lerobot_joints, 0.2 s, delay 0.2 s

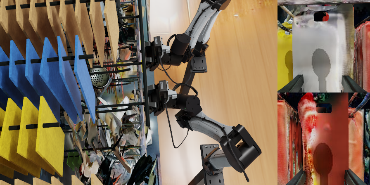R joints 49 75 31 72 43 -22, 312 -99 765, 94 3 35, 2 -100 3, 43. L joints -52 78 37 74 -48 27, 310 87 789, 93 2 37, 2 -100 -1, 43. Camera 327 534 1895, -2 -39 -92, -100 6 0
{"right_j1.pos": 48.7, "right_j2.pos": 75.0, "right_j3.pos": 31.1, "right_j4.pos": 72.2, "right_j5.pos": 42.8, "right_j6.pos": -21.8, "right_grip.pos": 44, "left_j1.pos": -51.6, "left_j2.pos": 77.7, "left_j3.pos": 36.9, "left_j4.pos": 73.9, "left_j5.pos": -48.0, "left_j6.pos": 26.6, "left_grip.pos": 44}

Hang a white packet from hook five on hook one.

{"right_j1.pos": 53.6, "right_j2.pos": 79.7, "right_j3.pos": 38.4, "right_j4.pos": 75.1, "right_j5.pos": 48.7, "right_j6.pos": -26.9, "right_grip.pos": 0, "left_j1.pos": -39.2, "left_j2.pos": 60.9, "left_j3.pos": 28.9, "left_j4.pos": 58.6, "left_j5.pos": -35.8, "left_j6.pos": 17.1, "left_grip.pos": 0}
